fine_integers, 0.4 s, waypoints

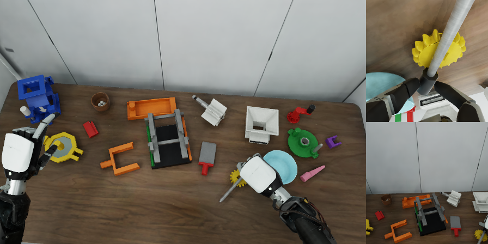R 416 -255 40, 58 -13 -81, 42 89 16, 19, tips -1 137 179, -6 173 175, -16 123 108, -30 128 112, -51 130 118. L 406 321 246, 66 -46 -59, 54 -25 80, 98, tips 56 99 169, 52 221 158, 39 129 100, 54 131 101, 76 130 103. Camera 102 -56 1005, 44 4 -90, 8 -100 0
41600,-25453,4044,6096,24359,190,1871,-124,13651,17913,-578,17254,17541,-1622,12285,10837,-2980,12832,11210,-5100,12989,11810,40639,32110,24579,19314,11451,4756,9796,5600,9881,16873,5248,22121,15842,3942,12857,10032,5426,13080,10128,7601,13022,10297

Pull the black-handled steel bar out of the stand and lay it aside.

41635,-25546,2802,6107,24346,72,0,-161,13578,17937,-578,17253,17541,-1623,12285,10836,-2980,12832,11210,-5100,12989,11810,40640,32133,24605,19306,11435,4745,9800,5600,9876,16872,5248,22122,15842,3942,12856,10032,5426,13080,10128,7601,13022,10297
